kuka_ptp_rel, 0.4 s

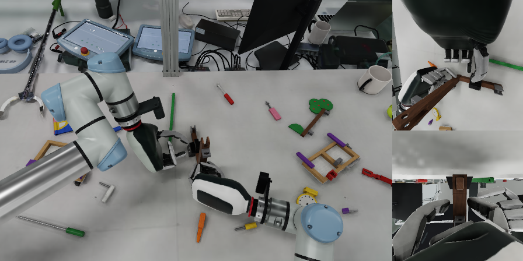R joints 23 -72 103 -176 -89 -219, 522 -85 48, 95 12 -27, -13 99 0, 31, tips 26 107 204, 30 151 206, 11 102 144, -14 105 142, -31 108 141. L joints -43 -142 -69 -91 213 -198, 581 -30 60, 18 -90 -39, -62 20 -76, 29, tips -29 99 211, -32 142 212, -15 98 148, 10 103 143, 26 109 141. Camera 189 -13 804, 52 -6 -85, -5 -100 4

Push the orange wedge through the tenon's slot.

R: PTP_REL {A1 -0.49, A2 -0.43, A3 0.70, A4 -0.27, A5 0.37, A6 -0.27}
R: GRIP(37.3)
L: GRIP(36.1)
